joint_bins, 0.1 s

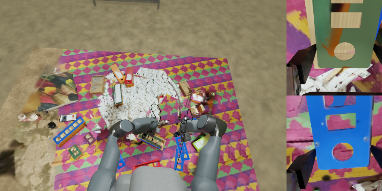R joints 31 74 -140 77 -30 18 -3, 436 -274 111, 0 0 -100, -22 98 0, 79. L joints -5 -92 102 -48 -28 31 51, 440 42 55, -7 20 -98, -93 33 13, 79. Camera 75 45 1513, 47 2 -88, 6 -100 1

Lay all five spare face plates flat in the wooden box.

128 128 128 128 128 128 128 165 128 128 128 128 128 128 128 174
